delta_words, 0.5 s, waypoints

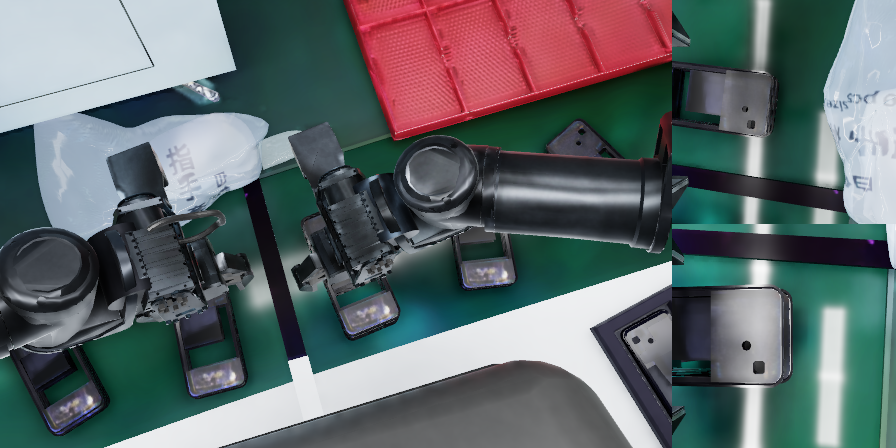R 17 842 189, -1 100 0, 92 1 38, 96. L -158 795 145, 0 100 0, 93 0 37, 92. Camera 907, 0 96 28, 100 0 0

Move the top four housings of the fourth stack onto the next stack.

R down 22 away 2 tipaway 0 close 1 L right 0 open 1
